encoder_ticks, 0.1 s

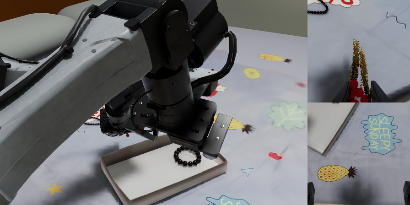R joints -12 77 97 -84 -7 -12, 274 -238 550, 45 3 -89, 3 -100 -2, 97. L joints -28 128 107 -45 -35 -57, 505 48 350, 56 36 -75, 59 -81 5, 22. Camera -104 -396 852, 76 42 -49, 49 -87 0
1909,2926,3147,1092,1970,1916,97,1733,3505,3263,1537,1652,1399,22

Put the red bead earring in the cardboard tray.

1909,2926,3147,1092,1970,1916,98,1634,3511,3306,1505,1653,1389,0
